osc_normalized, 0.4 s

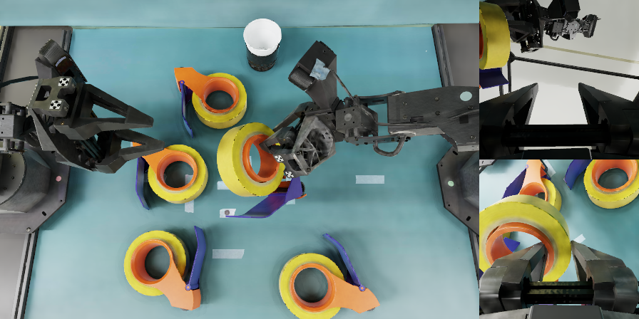R 47 -37 158, 10 71 -70, 79 -48 -38, 26. L 6 127 304, -1 -100 -1, 19 -1 98, 50. Camera -135 -4 679, 28 4 -96, 1 -100 -4

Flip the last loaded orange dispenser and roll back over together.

[-0.012, 0.060, 0.228, 0.437, -0.009, 0.039, 1.00, 0.000, 0.000, 0.000, 0.000, 0.000, 0.000, -0.60]
